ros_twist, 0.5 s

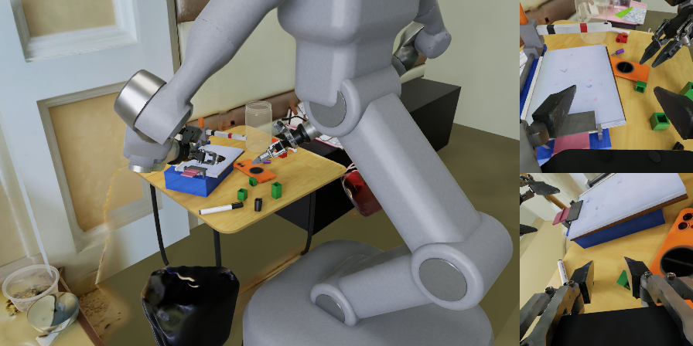R 320 -31 82, 50 71 -50, 53 -71 -47, 39. L 370 105 135, 20 -88 -43, -97 -23 1, 88. Camera -568 827 713, 62 -62 -48, -70 -71 0

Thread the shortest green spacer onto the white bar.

right_twist: {linear: {x: -0.007, y: -0.007, z: -0.011}, angular: {x: -0.44, y: -0.18, z: 0.55}}
right_gripper: {position: 0.039}
left_twist: {linear: {x: 0.000, y: 0.001, z: 0.000}, angular: {x: 0.00, y: 0.00, z: 0.00}}
left_gripper: {position: 0.088}
